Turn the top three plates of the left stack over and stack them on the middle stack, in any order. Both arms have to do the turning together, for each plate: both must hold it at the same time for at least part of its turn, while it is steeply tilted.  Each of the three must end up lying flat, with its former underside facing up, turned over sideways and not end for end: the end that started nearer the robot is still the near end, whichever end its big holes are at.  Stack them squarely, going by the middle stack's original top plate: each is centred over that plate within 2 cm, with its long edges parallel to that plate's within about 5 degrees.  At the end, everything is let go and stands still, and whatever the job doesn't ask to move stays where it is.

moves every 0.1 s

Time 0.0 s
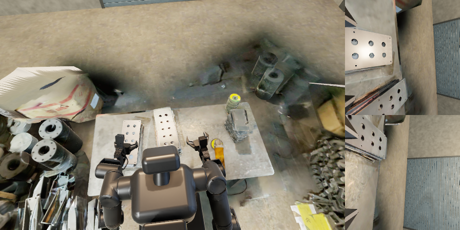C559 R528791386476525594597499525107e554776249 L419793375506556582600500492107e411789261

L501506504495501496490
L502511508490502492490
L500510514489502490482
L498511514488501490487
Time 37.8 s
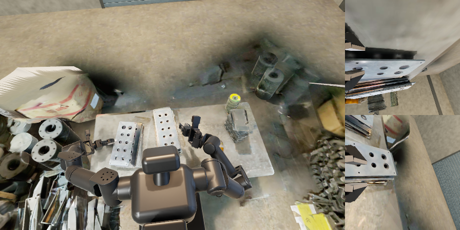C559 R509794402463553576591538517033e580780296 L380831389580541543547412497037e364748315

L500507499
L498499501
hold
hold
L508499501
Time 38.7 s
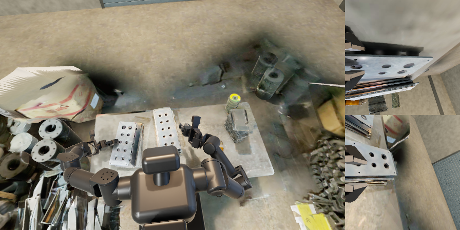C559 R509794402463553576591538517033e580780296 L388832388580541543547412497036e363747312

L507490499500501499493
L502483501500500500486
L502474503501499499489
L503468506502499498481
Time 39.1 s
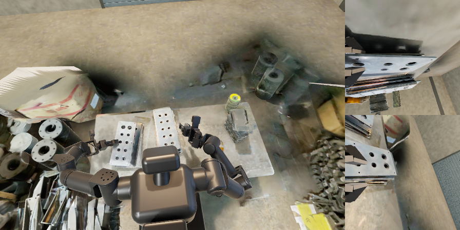C559 R509794402463553576591538517033e580780296 L389827387580543542548412498022e360743309

L506467506502500498486
L508472506503500499480
L508477506503500499486
L508480504500504506493
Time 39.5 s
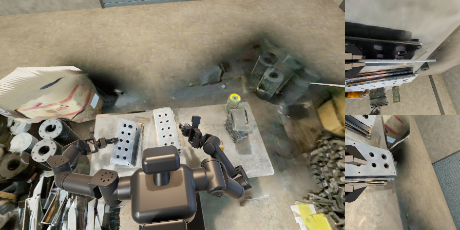C559 R509794402463553576591538517033e580780296 L391819387580544541549413498006e357738306

L508481503497509513494
L510481502496511515494
L511482501496510515495
L510470501498505513495
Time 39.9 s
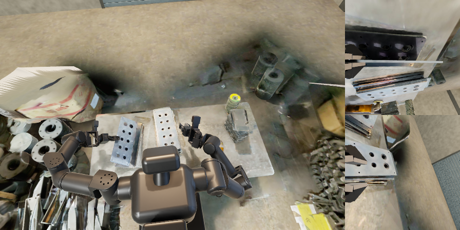C559 R509794402463553576591538517033e580780296 L395813387573563528566425496005e355732306

L509457502501502511495
L515450505503500510495
L527445513504499509496e496490489
L547453521504497507496e500498501
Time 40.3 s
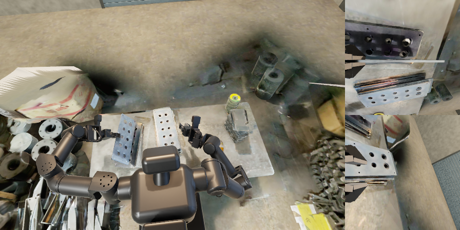C559 R509794402463553576591538517033e579780296 L401799387558577527580440498004e354727302

L556468523504495508496
R489497495503500494500 L562479521502495509496
R479493491505500489500 L564480520502495508496
R467487487506499487500 L563478522503495508496
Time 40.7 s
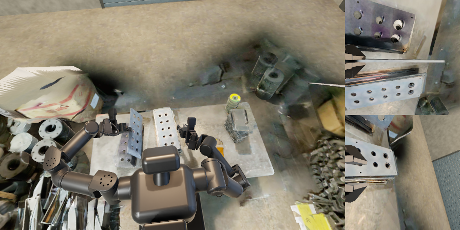C559 R504794400471554579595526518033e576782299 L423795394541585533589454506004e357730310

R466486488506499486500 L562479521502495509496
R463485487506498486500 L563479520502495509496
R465485487507499485500 L563479520502495509496e534517548
R464485487507498486500 L562480520502495510496e542517550
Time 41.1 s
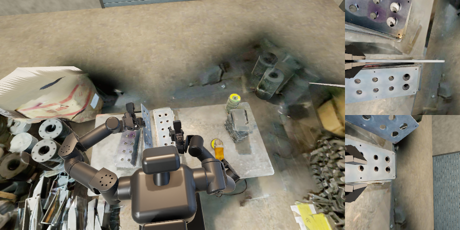C559 R492789395483554583598502519033e565786307 L446791401522591535595471515004e368734328

R464485487506498486500 L563480522502494509496
R466485488507499485500e452510514 L547490518502496506496
R465485488507499486500e448509509 L530501514502498503496
R460489488503499493500 L511508508502498502496
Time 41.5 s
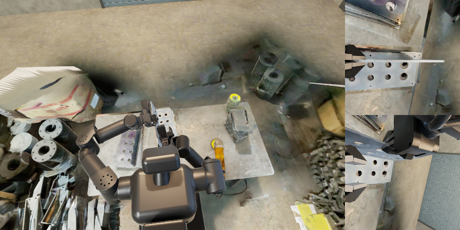C559 R479785390493549587596480519033e547790312 L462792405512593536596480519004e382738341

R457492491 L504507506
R460498492 L502502504e500495502
R464502493e469501494 L502499505e500492503
R480501496e480501493 L501495505
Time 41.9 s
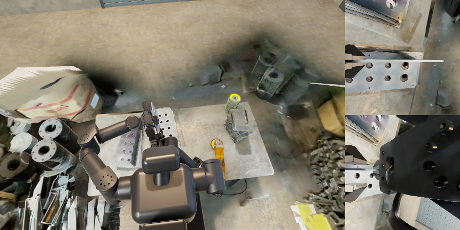C559 R464784387493549587596479519033e534790313 L462795405512592536596480519004e383738341

R492501496 L501495504
L501495504
L501495504
L501495504
L501495504
L501495504
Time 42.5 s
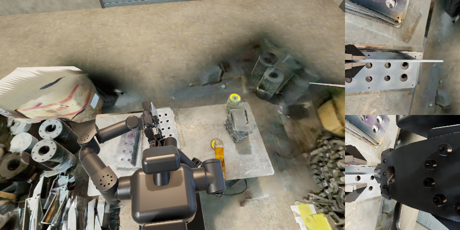C559 R464784387493549587596479519033e533790312 L462795406512592536596480519004e383738342

L500495503
L500495503
L501495502
L501495502
R502511500 L500497502
R505522501 L501499502
R507525500500500499490 L501499502
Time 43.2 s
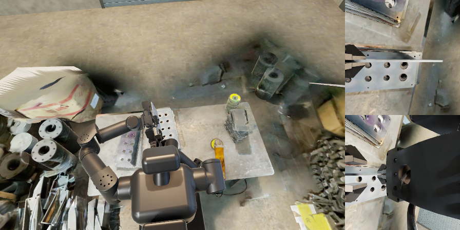C559 R464789387493549587596480519032e536791311 L462795406512592537596480519004e383738342

R505519500500500499490
R502510500500500499469e502502493
R501504500500500499474e498501494 Le500495502
R501501499499500500486 Le500495502
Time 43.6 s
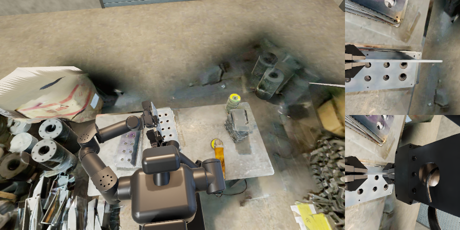C559 R465793387494548587596479519005e539791309 L463795406512592537596479519004e383737342

hold
hold
hold
R502500500499500503496 L502498502499500503496
R506499501499500506496 L506498503498500506496
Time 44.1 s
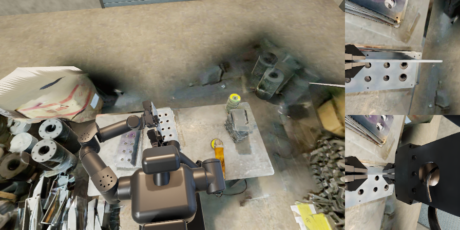C559 R466793388492549587597482519005e540791309 L463795406509593537597482519004e385736344

R511499503498500510496 L511498504498500510496
R515499504497500512496 L514498505498500513496
R517500504497500513496 L516499506497500514496e536481523
R517500505497500514496 L517499506497500513496e538477522
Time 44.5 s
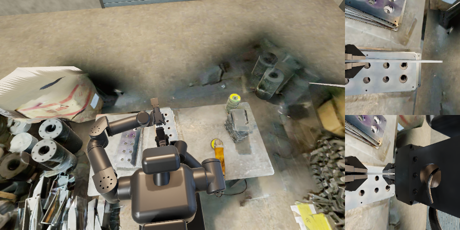C559 R472792389483550585598500519005e549791305 L469794408493594533598501520005e397732351

R515501504497500513496 L514500505498500513496
R514502504497500512496 L513500505498500513496
R510501502498500508496e520496497 L510500503499500507534e524483509
R506501500499500504496e515496502 L506500502500500502534e512481505
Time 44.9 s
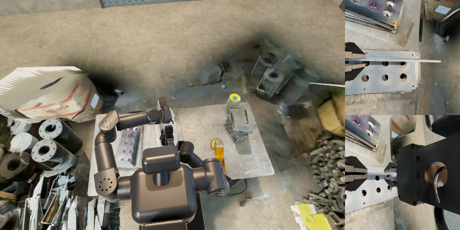C559 R477793391476550583597515519005e557790301 L474793410482593532597512520020e408726356

R503501500500499503496 L501496501500501499526
R504501501500499504496 L501495498500501496508
R509502502498500507496 L501482497501500491500
R513503503498500510496 L502472497501500488500e478482494
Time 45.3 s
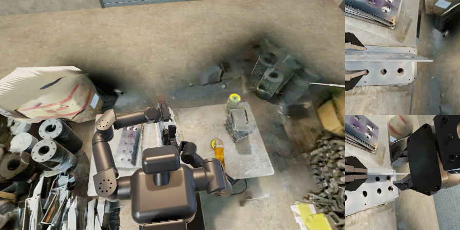C559 R479793391471548583595524519005e561789299 L476786411491594534598502520037e403722354

R517505506497500513496 L478482493501500488506e457485484
R519506508496500516496 L452497488502501489506
R520508507497501516496 L439507483501500489510
R521509506497501516496 L441508480500500489507
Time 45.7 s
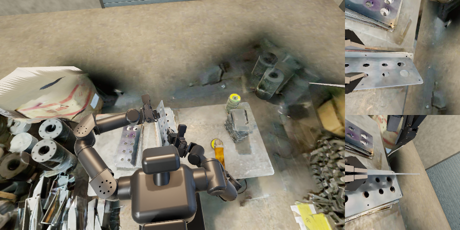C559 R485796393459544580586547518005e568786291 L459782408509592539597482519046e381719343

R521510505496501516496 L442507480500500489510
R521511505496501516496 L441507481500500488507
R520512505497501516496 L445507482500500489510e459513446
R519512505497501516496 L449507483500499490507e468512449
